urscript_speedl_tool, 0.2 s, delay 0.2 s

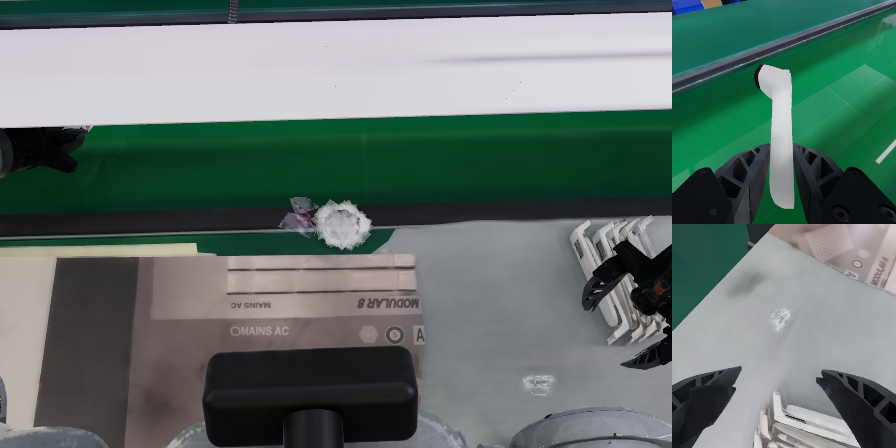R 344 1004 300, -44 86 -25, -51 -1 86, 78. L -375 1041 610, 39 70 60, 84 0 -55, 18. Camera 1072, 0 91 41, 100 0 0

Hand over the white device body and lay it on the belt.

speedl(in_tool([0.003, 0.003, 0.001, 0.00, 0.00, 0.00]), a=5) # right
rq_move(0) # right
speedl(in_tool([-0.017, -0.002, 0.016, -0.01, 0.01, -0.01]), a=5) # left
rq_move(128) # left
